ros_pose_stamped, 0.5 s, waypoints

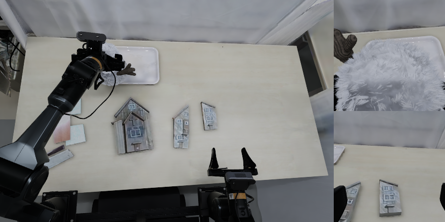R 184 -308 209, 97 -3 -25, 0 -100 9, 100. L 518 135 237, 67 -7 -74, -11 -99 0, 91. Camera 154 -1 871, 25 -13 -96, -1 -99 13
right_pose: {position: {x: 0.1844, y: -0.3079, z: 0.2095}, orientation: {x: 0.791, y: 0.026, z: 0.609, w: 0.038}}
right_gripper: {position: 0.0996}
left_pose: {position: {x: 0.5185, y: 0.1349, z: 0.2365}, orientation: {x: 0.932, y: -0.051, z: 0.358, w: 0.018}}
left_gripper: {position: 0.0912}

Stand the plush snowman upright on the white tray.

left_pose: {position: {x: 0.5853, y: 0.0659, z: 0.1987}, orientation: {x: 0.931, y: -0.055, z: 0.360, w: 0.022}}
left_gripper: {position: 0.0512}
